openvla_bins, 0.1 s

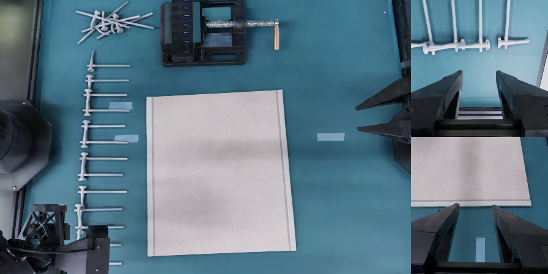R 268 -32 599, -80 13 58, 1 -98 22, 30. L -253 200 647, 2 21 98, -1 98 -21, 29. Camera 784, -3 -22 -97

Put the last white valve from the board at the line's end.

128 128 128 128 128 128 108 128 128 128 128 128 128 108
